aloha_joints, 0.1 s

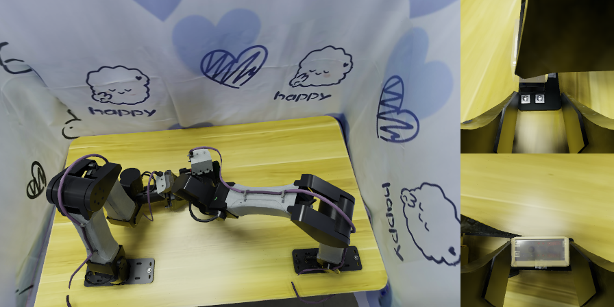R joints 67 107 65 -7 41 40, 258 62 68, 80 20 -57, 22 -98 -5, 66. L joints -13 113 14 79 65 20, 239 103 17, 19 -97 -15, -98 -19 -2, 50. Camera -82 -22 870, 47 -2 -88, -5 -100 -1
[-0.223, 1.978, 0.243, 1.371, 1.130, 0.350, 0.58, 1.169, 1.866, 1.140, -0.127, 0.714, 0.700, 0.76]

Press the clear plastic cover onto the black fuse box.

[-0.218, 1.962, 0.241, 1.320, 1.113, 0.366, 0.09, 1.172, 1.863, 1.117, -0.112, 0.719, 0.702, 0.29]
